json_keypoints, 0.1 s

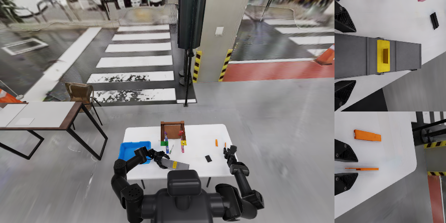R 511 -529 59, 77 -21 -60, -27 -96 0, 20. L 390 67 47, -19 -68 -71, -96 27 -1, 83. Camera -84 47 1376, 65 1 -76, -2 -100 -3
{"right": {"points": [419.1, -502.9, 131.3, 516.6, -509.5, 58.9, 505.8, -547.7, 58.8]}, "left": {"points": [412.8, 148.7, 131.8, 340.8, 80.5, 46.8, 440.1, 52.8, 47.4]}}

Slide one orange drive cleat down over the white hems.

{"right": {"points": [421.2, -504.3, 127.2, 518.7, -510.7, 54.6, 507.8, -549.2, 54.5]}, "left": {"points": [412.6, 148.7, 131.7, 340.3, 80.5, 46.7, 440.3, 52.7, 47.3]}}
